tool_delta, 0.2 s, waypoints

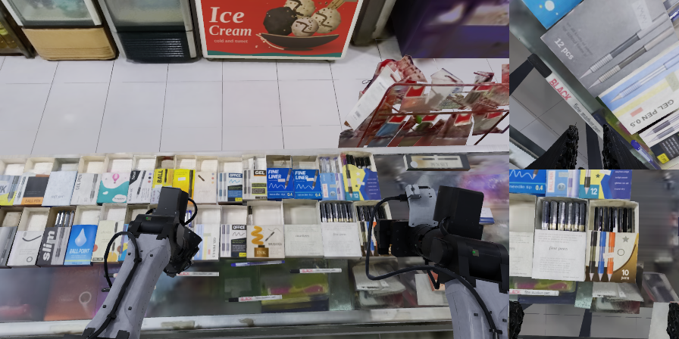R 311 710 243, -4 88 47, 100 2 4, 94. L -156 845 224, 4 100 8, 58 -9 81, 19. Camera 934, 1 88 48, 100 -1 0

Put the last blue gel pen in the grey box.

R500500500500500500501 L470530494482505477501
